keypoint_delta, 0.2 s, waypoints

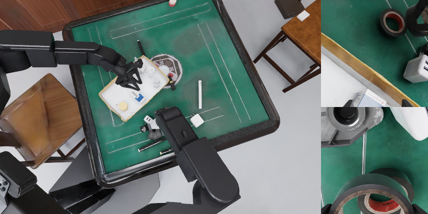R 15 862 165, 6 99 15, -36 -12 92, 59. L -106 792 310, 62 68 -39, -18 -37 -91, 37. Camera 926, -1 97 26, 100 1 0

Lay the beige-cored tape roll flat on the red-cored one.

R515494525475499490491504484 L500500500501502504499498496
